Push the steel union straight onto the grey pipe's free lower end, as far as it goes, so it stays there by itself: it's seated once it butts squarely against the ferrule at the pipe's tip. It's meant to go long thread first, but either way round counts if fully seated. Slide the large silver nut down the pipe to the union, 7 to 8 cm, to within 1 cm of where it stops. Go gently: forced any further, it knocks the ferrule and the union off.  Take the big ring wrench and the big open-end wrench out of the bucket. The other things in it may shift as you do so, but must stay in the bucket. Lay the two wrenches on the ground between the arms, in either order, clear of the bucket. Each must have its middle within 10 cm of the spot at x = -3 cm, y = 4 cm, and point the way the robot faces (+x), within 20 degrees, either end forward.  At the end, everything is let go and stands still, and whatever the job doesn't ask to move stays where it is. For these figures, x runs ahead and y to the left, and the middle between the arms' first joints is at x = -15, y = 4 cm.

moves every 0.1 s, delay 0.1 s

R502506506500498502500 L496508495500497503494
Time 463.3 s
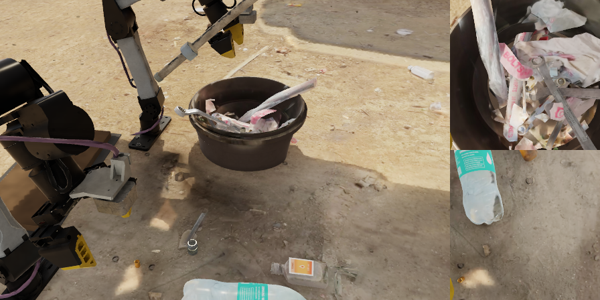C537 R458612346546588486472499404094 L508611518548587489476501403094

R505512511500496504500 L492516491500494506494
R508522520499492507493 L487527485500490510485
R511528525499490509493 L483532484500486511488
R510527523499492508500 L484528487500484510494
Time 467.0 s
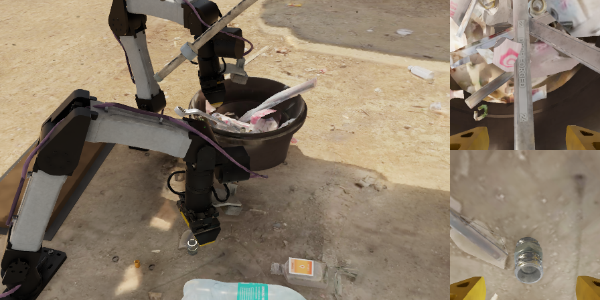C537 R484673402493600494546498411054 L492643500513599503517501401048

R494500502500499504500
R494500501500499503500
R495500500
R497500499
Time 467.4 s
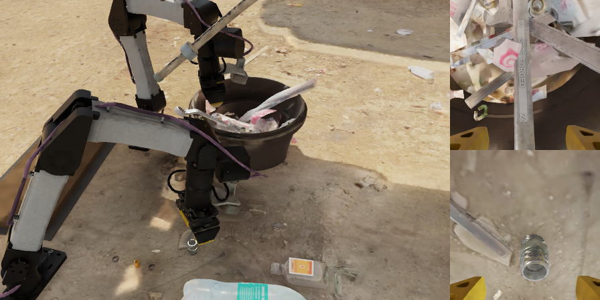C537 R483673403490599494547500412054 L492643500513599503517501401048

hold
hold
hold
R499501499500508502500 L499510500499499503500
R497501498500516503500 L498519501498499507500
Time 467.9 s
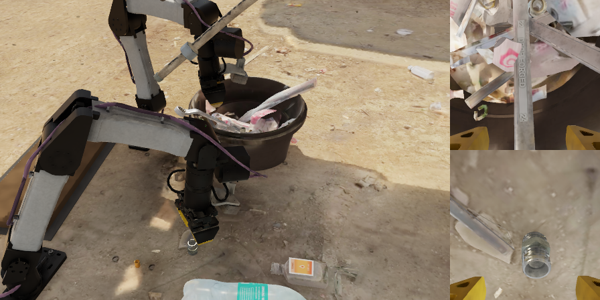C537 R482673403489599495547500412054 L492643500513599503517501401048

R497502498500522504500 L497533501497499511500
R497502497500526505500 L496543501496499513500
R498501497500528505500 L497542498496500509500
R499501495500530505500 L499536496496501504500
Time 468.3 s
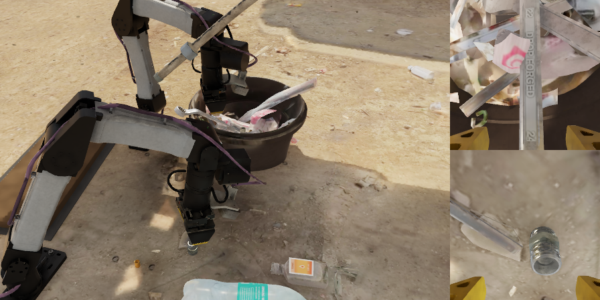C537 R481674404484599497529502404054 L491654502500600504519504402048

R498501495499531505500 L502526494496501500500
R498501495499530505500 L503520494496500499500
R498501496499530506500 L503513495496500499500
R498501496500530506500 L502508496496500500500
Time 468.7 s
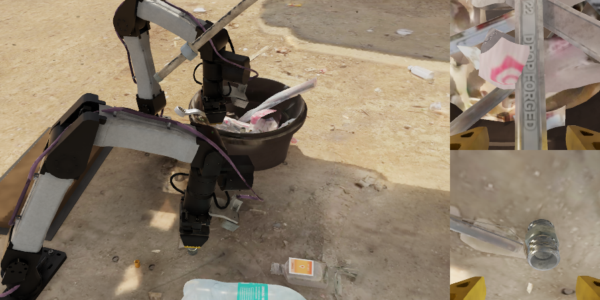C537 R480674403479598501506503400054 L491660501500600503518503402048

R499504496500531506500 L500505497497500501460
R499506496499531506500 L499505497497500501460
R499509497499530506500 L498505498498500501473
R499511498499530506500 L498504498498500501481
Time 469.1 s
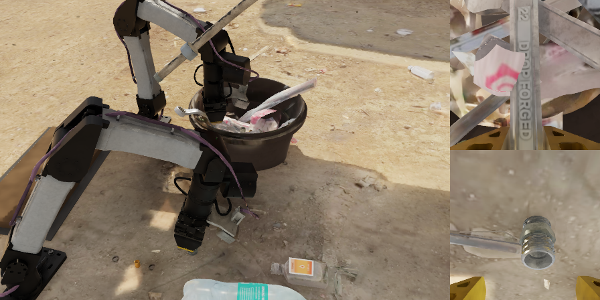C537 R479675402476597508479502402054 L492661501501600502518502402019

R499518498499525505500 L498504498498500501481
R500525498499520504500 L498504499499500502481
R501527497499513503494 L495492499500500496490
R502524497500509501494 L493479498501500491490
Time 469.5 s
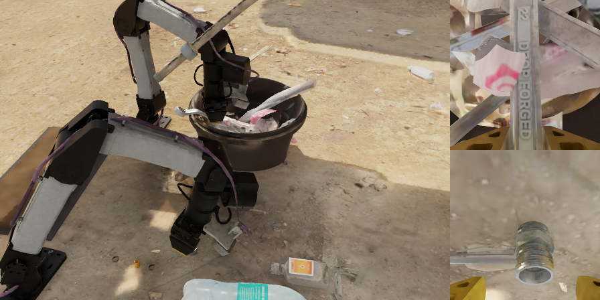C537 R478680402472595512459500409052 L492661501501600502518501402019

R504515497500506500500 L491465498502502484490
R504509496500505499500 L490452498503502478490
R504506496499504499500 L494457502503501480490
R503505496499504500487 L497455505504500478490
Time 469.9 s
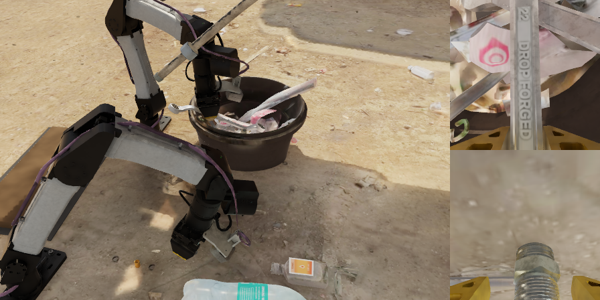C537 R478683403472595514456500410049 L488654498513599500513498401019

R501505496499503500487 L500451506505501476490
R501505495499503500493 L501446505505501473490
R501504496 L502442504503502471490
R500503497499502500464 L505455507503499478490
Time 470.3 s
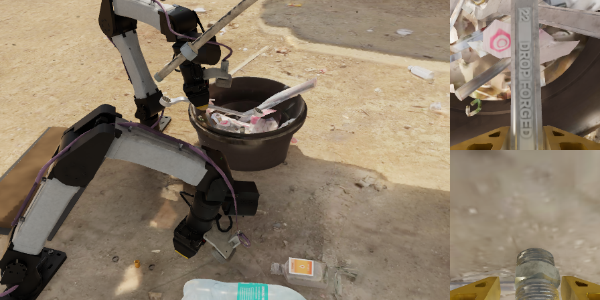C537 R479683402473595514454500411036 L485641497533594501506499400003

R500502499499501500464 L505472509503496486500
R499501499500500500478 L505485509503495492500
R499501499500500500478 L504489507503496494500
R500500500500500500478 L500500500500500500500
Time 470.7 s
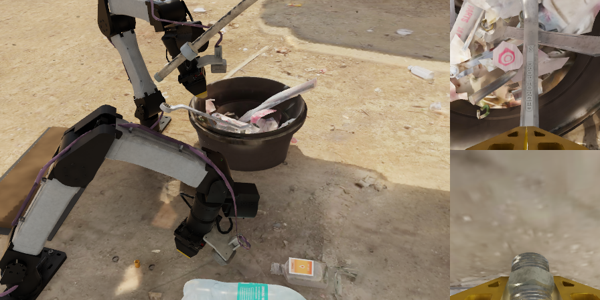C537 R479684402473595514453500412023 L485637498541591502507499400000

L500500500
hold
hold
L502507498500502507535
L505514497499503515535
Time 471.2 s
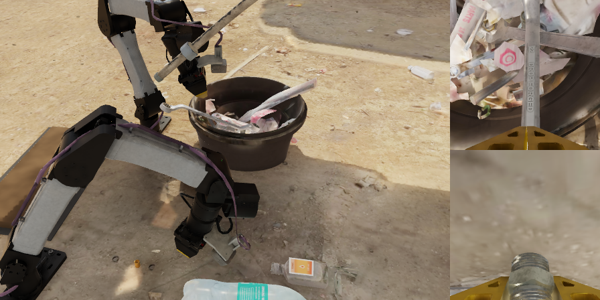C537 R479684402473595514453500412023 L485637499540591503507500400006

L508520497499504521522
L507519494497505524500
R499490500500500495490 L506518492496507523500
R498480499499499491490 L505519491495508524500
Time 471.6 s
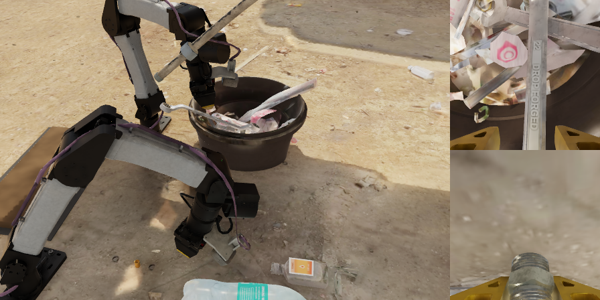C537 R479684402473595514453500412023 L489646499519598505507503400034

R494472498498498485490 L501524493496507518500
R492465497498498480490 L499527494496505512500
R494461497498498474490 L497523495496504505500
R497462499498497471490 L498521497497502502500
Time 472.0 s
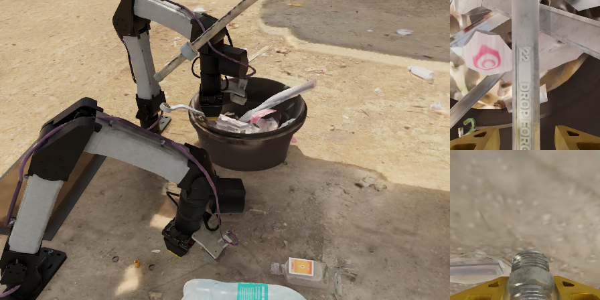C537 R474680400482597513454503411023 L490654498501600502502502400034

R499466499498497470490 L502512497
R499469498497497471490 L503505497
R500470497497497472490 L502502497498501500466
R501470498498498472490 L500502499499501501466
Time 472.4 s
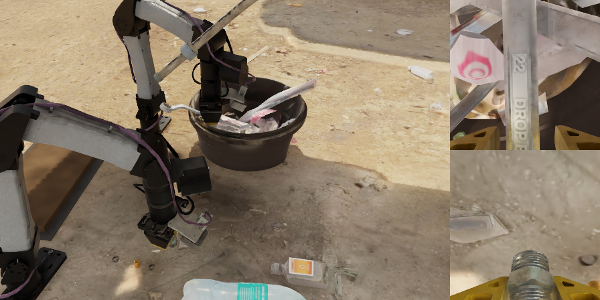C537 R468672398504599510458511410023 L490658498501600501501501400026

R506475499499498478490 L499502498499500501482
R511481501499499484490 L497501499499500502482
R515485503500500489490 L497501499499500502482
R512489503500499492490 L497501500
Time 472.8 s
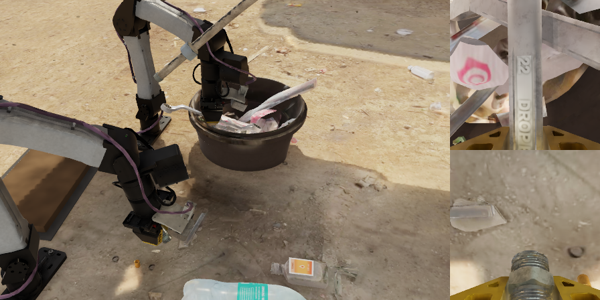C537 R465668397518598508461515409023 L491658497502600501501501400019

R510489503500499493490 L496488500499500499490
R509489503500499493490 L495474500499500495490
R508490503500499494490 L494462500499501490490
R506490502501500495490 L495453500499502486490
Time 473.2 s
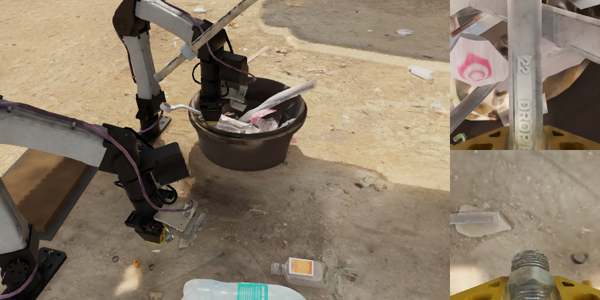C537 R467668397521597508462516409023 L490657498501600501501501400019

R505492501501500496490 L498451499499502482490
R503495501 L499457501500501483490
R502497500 L501469504502500487490
L503473505502499488490
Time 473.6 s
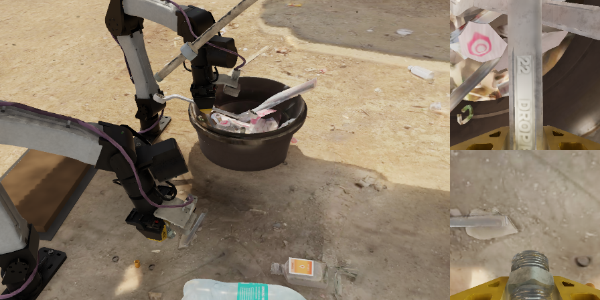C537 R468666398525597509462518409023 L487647496511599498496498400019

L505473504501499487490
L506472503500499486490
L506471502500499486490
L506472502500499486490
